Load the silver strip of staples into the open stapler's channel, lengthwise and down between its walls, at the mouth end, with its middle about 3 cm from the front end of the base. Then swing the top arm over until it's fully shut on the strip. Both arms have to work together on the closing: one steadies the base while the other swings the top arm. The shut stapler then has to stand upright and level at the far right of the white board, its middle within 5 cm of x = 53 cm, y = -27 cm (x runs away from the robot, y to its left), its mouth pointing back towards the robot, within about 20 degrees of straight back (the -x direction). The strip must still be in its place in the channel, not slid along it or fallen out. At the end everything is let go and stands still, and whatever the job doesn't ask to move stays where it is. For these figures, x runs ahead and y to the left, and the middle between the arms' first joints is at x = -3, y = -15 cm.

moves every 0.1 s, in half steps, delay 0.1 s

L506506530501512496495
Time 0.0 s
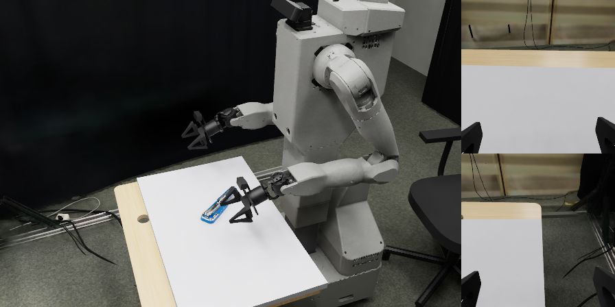C535 R455793691413535466463499593089e605784743 L499793576412535468465498594089e647783637

L512512560503524493495
R497498503 L517516564501526492495
L521522557500524489495
L521520565500526489495
L517516562501524492495
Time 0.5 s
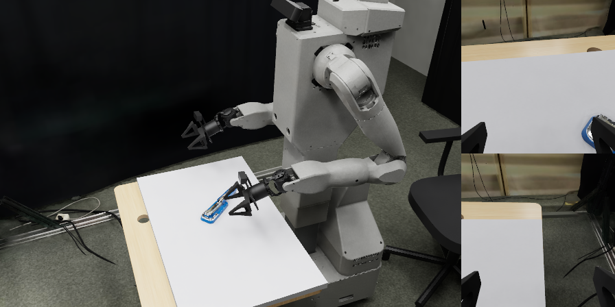C535 R455793690413535466463499593089e605784743 L500794591409540486484498599080e653780632

L518518560501524492495
L521522565500526489495
L518518560500524489495
L518518560500526489495
L519520565497528490495
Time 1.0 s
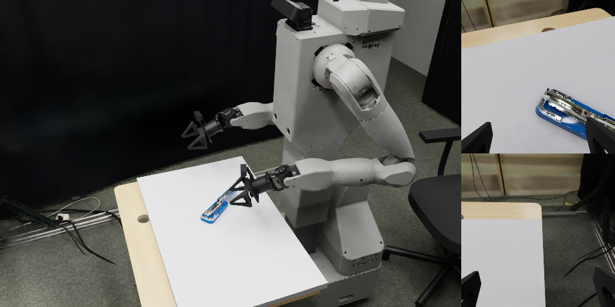C535 R455793690413535466463499593089e605784743 L504798607411546505504498600071e659778624

L517520558496524492495
L520520556497524490495
L519522563498526489495
L516520559499524491495
L514518554496524492495
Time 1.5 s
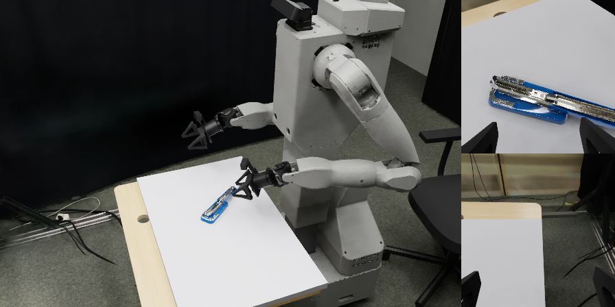C535 R455793691413535466463499593089e605784743 L507802624418552523526498596062e660776615

L516522559495526492495
L516520555496526492495
L517524553496524492495
L516526555495526492495
L516524555495524492495
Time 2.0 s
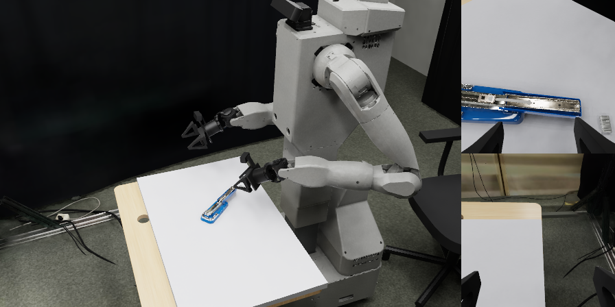C535 R455793691413535466463499593089e605784743 L511806640428558538547500588053e658777606

L515524552495524492495
L513524550494524493495
L513524550494522493495
L509516522495512496495
L506514517498510495495
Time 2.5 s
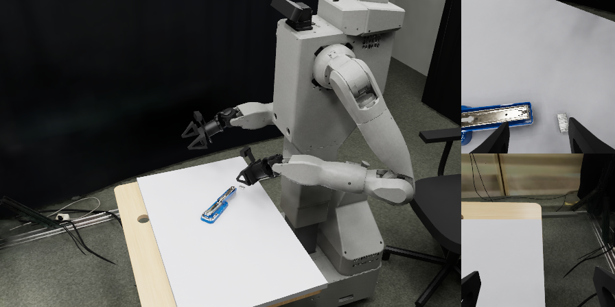C535 R455793691413535466463499593089e605784743 L513809653438562548562501579044e652778599

L509516521498512495495
L510516525497512497495
L506512517497510497495
L508512514497508497495
L507512509497506497500e494502500
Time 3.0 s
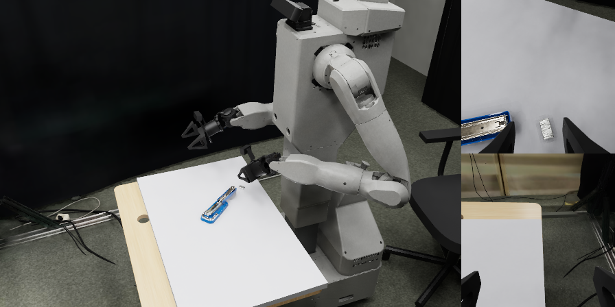C535 R455793691413535466463499593089e605784743 L514811659444564552568501573036e649779597

L507512509497506497500
L508514512500506496500
L507512515500506496500
L504508506
L504506501
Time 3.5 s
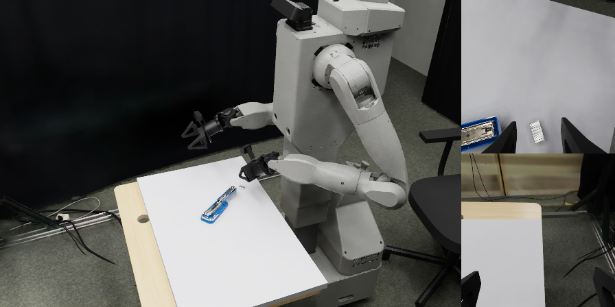C535 R455793691413535466463499593089e605784743 L515813661447566553571501570035e647780596

L504506500
L504506500
L504506500
L504504500
L503504499
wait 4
L501524496501488503492
L505546493503480503492
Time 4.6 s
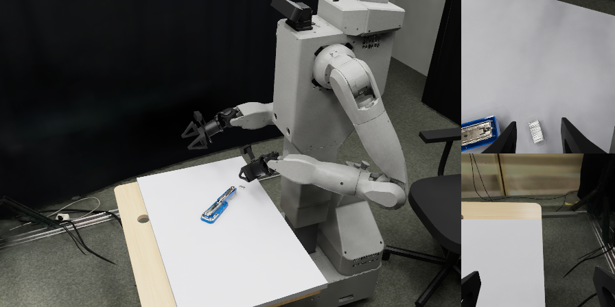C535 R455793691413535466463499593089e605784743 L515814660445566551570502572031e648780598

L513544500504484500500
L514536509504488500500
L501526503503486503500
L498526499503486503500
L504528501504488500500
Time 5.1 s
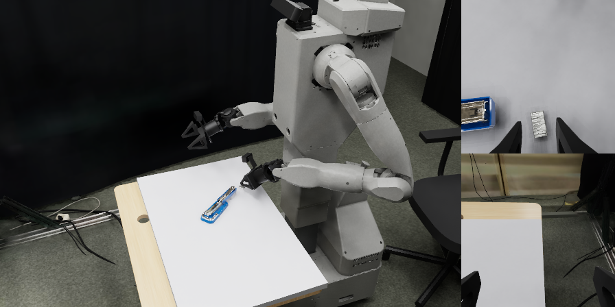C535 R455793691413535466463499593089e605784743 L516824659438564545559502580027e654779606

L503518503503492499500
L499512502
L497512501
L498512499
L498512499
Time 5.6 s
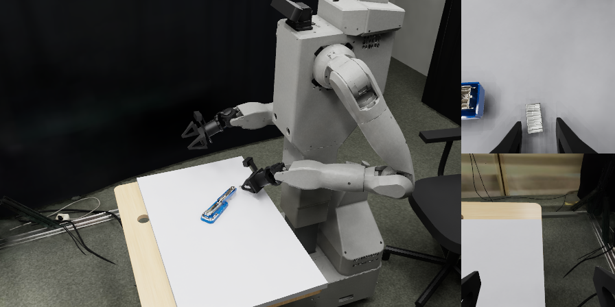C535 R455793691413535466463499593089e605784743 L517829660437565543557500582027e656778609

L496508500
L497510501
L498510499
L501510498
L501510498
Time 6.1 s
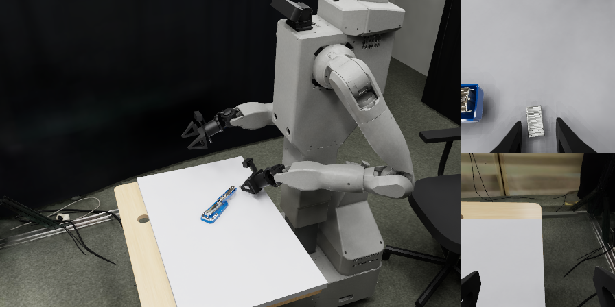C535 R455793691413535466463499593089e605784743 L516829660436563544557500582027e655779610

L501510498
L501508498
L501508496
L503508497
L503508497
L503508499
L503508499
L503508497
L503510497
L503508499
L503508499
L500506496
L498502493
L500504494500500500473
L500504496500500500473
L503502503501502498487
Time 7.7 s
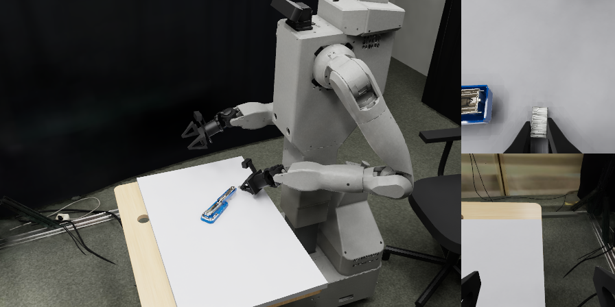C535 R455793691413535466463499593089e605784743 L515829659435563543556501583012e655779610

L504502501501500498489
L504504501500500500489
L504504501500500500489
L504502501
L504502501
L504502501
L504502501
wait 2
L502488501
L502474501
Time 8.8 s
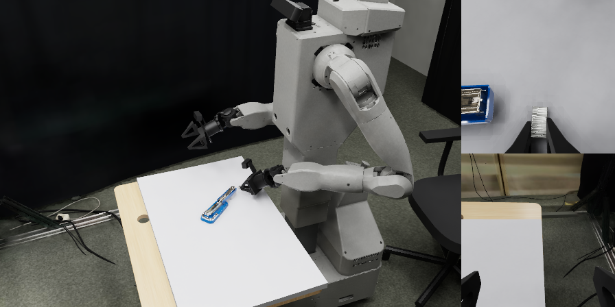C535 R455793691413535466463499593089e605784743 L515829659435563543556501583012e655779609

L499452502
L492430499
L481420493496516505490
L476426485491532501490
L456446458484538503490
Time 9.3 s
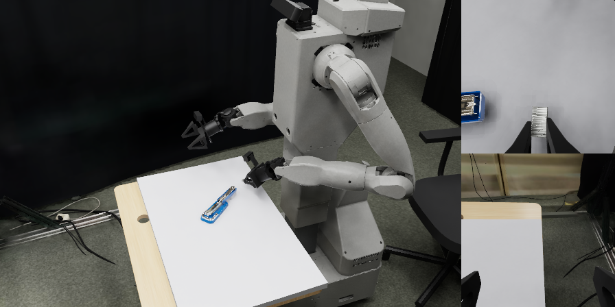C535 R455793691413535466463499593089e605784743 L519819662446567551566496575012e652778603

L441460435483536506490
L441472440485540505490
L444482443483542504490e393496392
L442484438483544506490e389490397
L438482436483546506490e386482400
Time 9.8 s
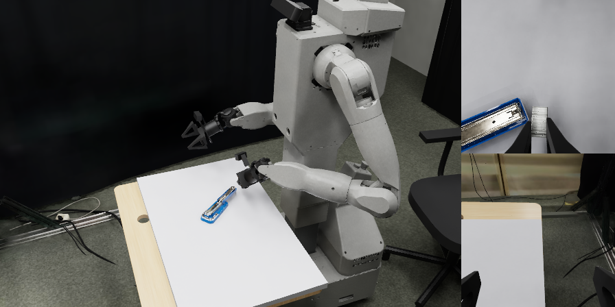C535 R455793691413535466463499593089e605784743 L511817651462573556584502554012e633779581

L435480433482548508490e386476406
L436480431482550508490e385472413
L434480431481550510490e387468420
L433480428481550510490e390466427
L433480428481550512490e393466437
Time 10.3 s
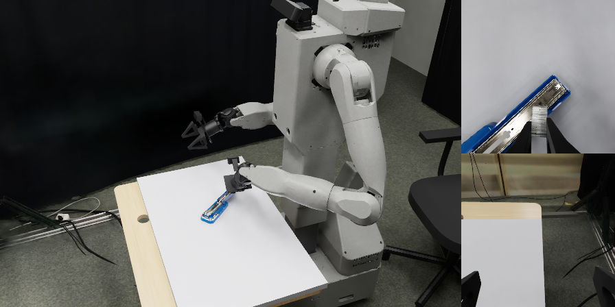C535 R455793691413535466463499593089e605784743 L503817640480579558597507524012e613775566

L432480430481552512490e399466445
L433480433482550513490e405468456
L435480435484548513490e413470463
L436480438486546516490e421472471
L441480446488540515490
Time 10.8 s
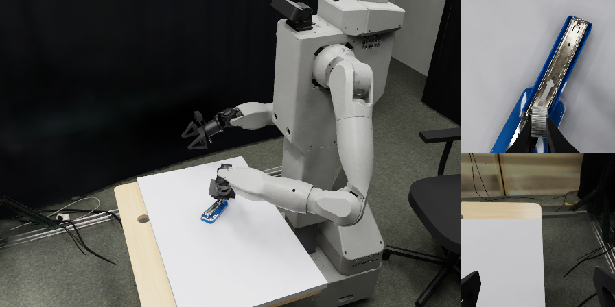C535 R455793691413535466463499593089e605784743 L492818626497585552598513485012e596770557

L462480471494522511490
L469482480497520509490
L477488483497526509490
L470488478496524511490
L469480486498514510490
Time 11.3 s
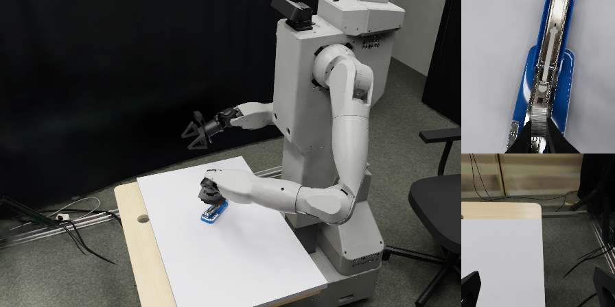C535 R455793691413535466463499593089e605784743 L487818618502588547592516465012e588766554

L476482491499514508490
L479486494499516508490
L482490496499516508490
L482488497499514508490
L481488495499512508490
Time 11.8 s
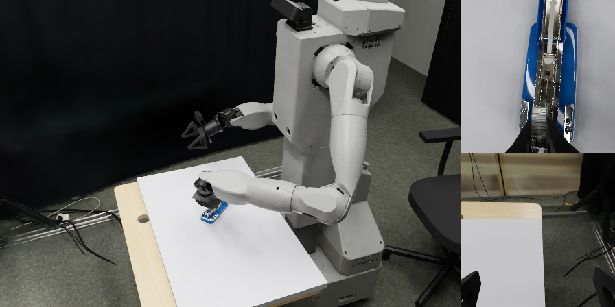C535 R455793691413535466463499593089e605784743 L484818615504589545588518457012e584765554

L481488495499514508490
L482488497500512506490e480486490
L486486503500508506490e485486490
L489482502500504506490
L491484501500504504490
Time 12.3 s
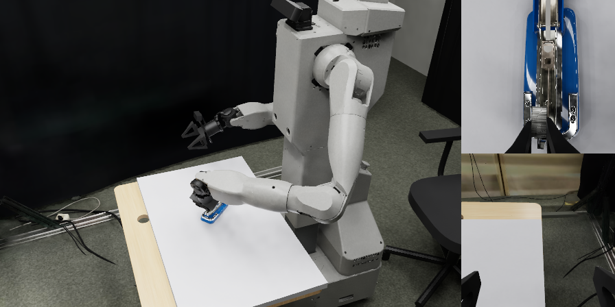C535 R455793691413535466463499593089e605784743 L482818613505590543585519451012e581763553

L492486504
L491486507502504505490
L492486505502504505490
L496490505
L496492505
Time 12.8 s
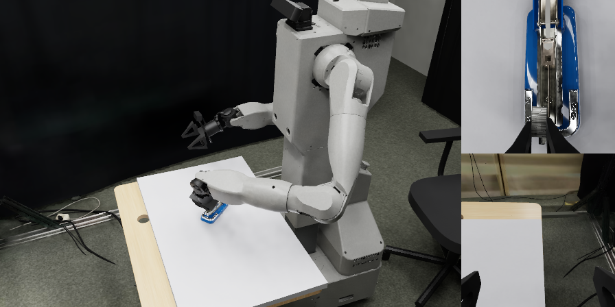C535 R455793691413535466463499593089e605784743 L482818613505590543584519450012e581763553

L497494503
hold
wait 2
L505504498499494502490
L510508495499490502490
L514514492500492500490
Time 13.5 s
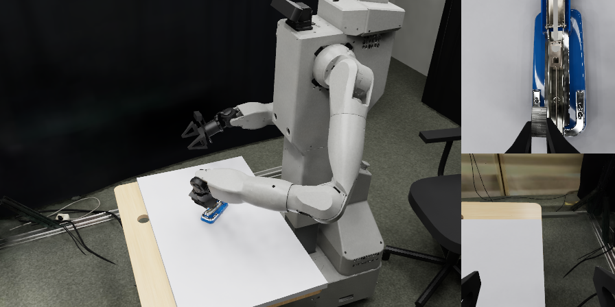C535 R455793691413535466463499593089e605784743 L481816615501589545585523452012e581763552

L512520492
L509514493
L509508493
L512506492
L515506488
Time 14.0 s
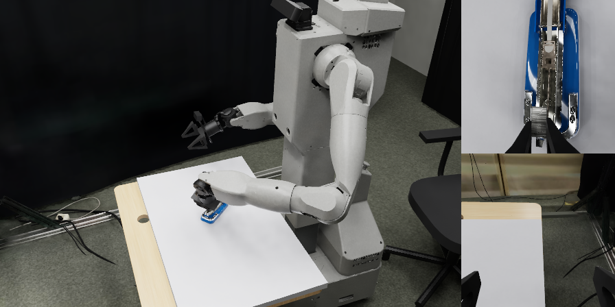C535 R455793691413535466463499593089e605784743 L483818613501589545586522454012e583763552

L509508493492500488490
L504508495487500478490
L494506500486498474490
L489506507486498475490
L492506504490498486490e461488502
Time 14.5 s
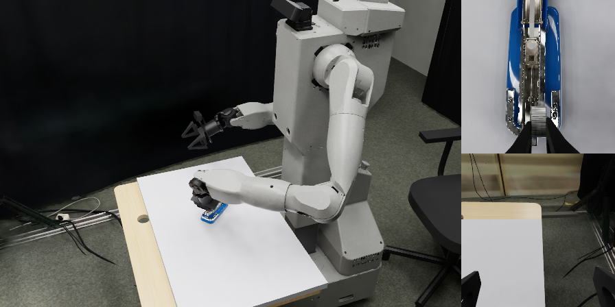C535 R455793691413535466463499593089e605784743 L485819611517592536588503452011e578762553

L495504502e481488493
L500504494
L504506489
L503506493
L503504493
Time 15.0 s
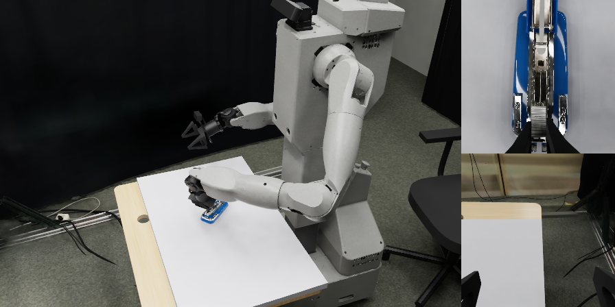C535 R455793691413535466463499593089e605784743 L483819613518592536588502452012e574761553

L502504494
L502504494
L501504496
L501502496
hold
L501502498
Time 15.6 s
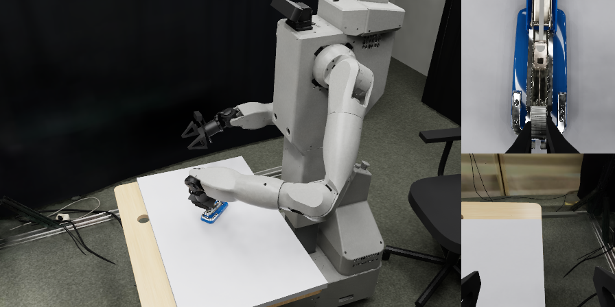C535 R455793691413535466463499593089e605784743 L483819612517592535588501453012e574761553

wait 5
L504500501
L504500500
L506500500
L507502498e497478480
L504502500e491476478
L500502494
L493496495
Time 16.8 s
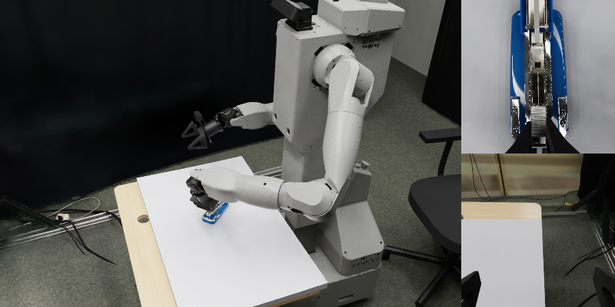C535 R455793691413535466463499593089e605784743 L485821613519592535588500453011e574758551

L493496497
L494494500
L494494500
L494494500
L494494500
L494494500
L496496500
hold
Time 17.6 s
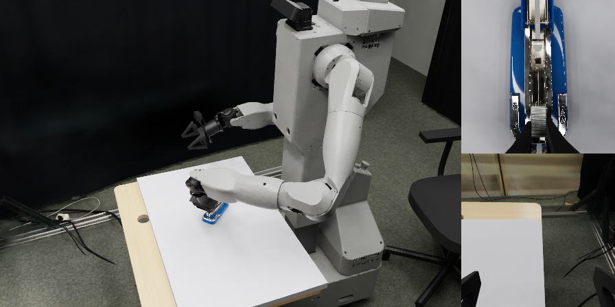C535 R455793691413535466463499593089e605784743 L485820612519592535588500453011e574758550

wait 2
L496500499
L494500498
L495500496500500500515
L496498499502500501515e489484489
L499496502502502501517e490480486
L499488497500502500507
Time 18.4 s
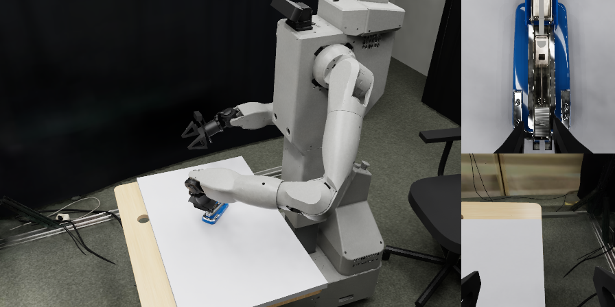C535 R455793691413535466463499593089e605784743 L484821613518592536588501452026e573757550

L496478492498500499508
L499474497500500500505
L498480499
L499492497e497488490
Le496490492
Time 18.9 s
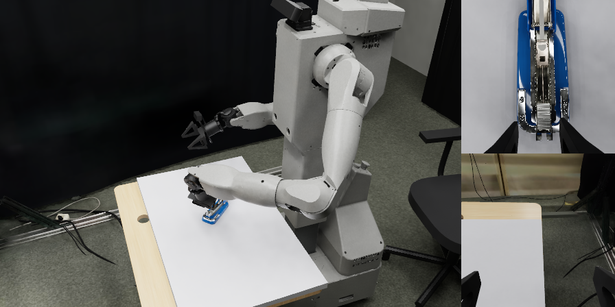C535 R455793691413535466463499593089e605784743 L483816612518592535587501452032e572755548

hold
hold
hold
R519510477502486494460 L502508501514498492540
R540520455503470491460 L504514501527498484540
